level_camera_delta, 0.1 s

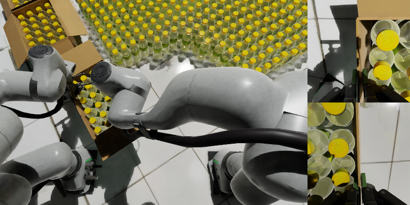R -149 756 239, 5 100 7, 83 -8 55, 9. L -429 756 248, -20 97 -14, 79 24 56, 14. Camera 929, -4 96 28, 100 4 0

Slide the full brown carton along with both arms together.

R470498509502499505492 L469507504498501502486
